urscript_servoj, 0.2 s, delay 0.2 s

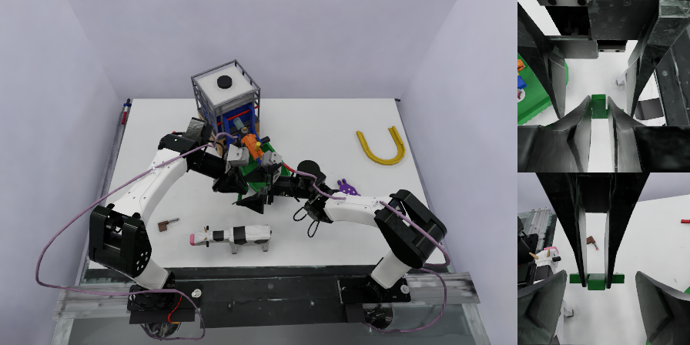R joints 43 96 44 50 -40 6, 249 77 195, 12 99 -3, 99 -13 -10, 76. L joints -22 90 76 -57 61 60, 247 71 213, -16 -88 -45, -99 11 12, 15. Camera -169 60 981, 52 -3 -86, -3 -100 2
servoj([0.7451, 1.6709, 0.7673, 0.8674, -0.7028, 0.1005]) # right
rq_move(46) # right
servoj([-0.3825, 1.5647, 1.3345, -0.9967, 1.0646, 1.0405]) # left
rq_move(213) # left

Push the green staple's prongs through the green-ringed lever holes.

servoj([0.7508, 1.6800, 0.7705, 0.8743, -0.7053, 0.1052]) # right
rq_move(43) # right
rq_move(255) # left
